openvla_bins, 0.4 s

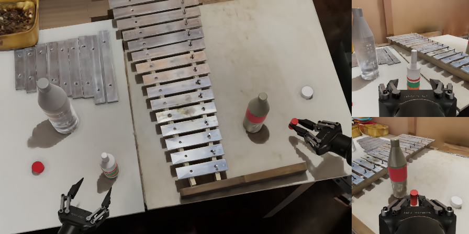R 307 17 1133, -60 -35 72, 71 -66 26, 17. L -194 166 1067, 29 -68 67, 95 29 -12, 73. Camera 1153, 0 -37 -93

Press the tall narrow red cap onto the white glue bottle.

101 138 105 128 128 128 0 128 128 128 128 128 128 180
